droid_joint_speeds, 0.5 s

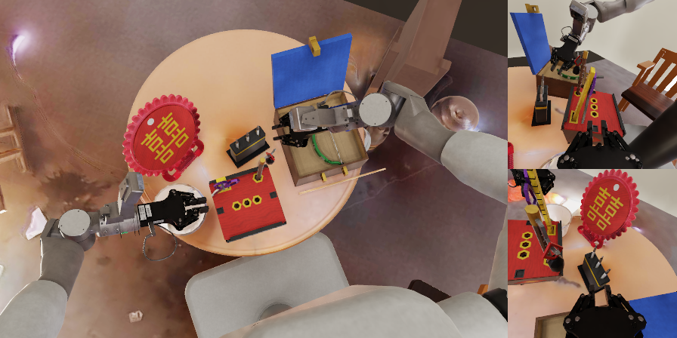R joints 31 45 -65 -65 20 -15 36, 437 -144 149, 28 73 -62, 96 -22 17, 18. L joints -37 36 83 -50 -59 -27 -69, 328 76 184, -13 -96 -24, -95 6 30, 14. Camera 141 28 1176, 22 -8 -97, -35 -94 0

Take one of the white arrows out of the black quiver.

[0.07, -0.21, 0.04, 0.38, 0.18, -0.06, 0.23, 0.74, -0.07, 0.00, 0.15, 0.00, -0.10, -0.04, 0.03, 0.79]
